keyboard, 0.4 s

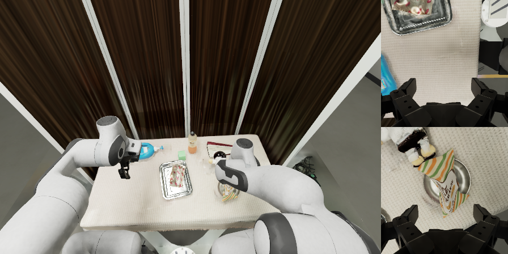R 229 898 465, 0 100 1, 90 0 -43, 85. L -295 758 446, 1 100 -1, 1 -1 -100, 85. Camera 1058, 0 72 70, 100 0 0

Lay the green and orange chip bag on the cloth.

R> d5 f20 w2 q8
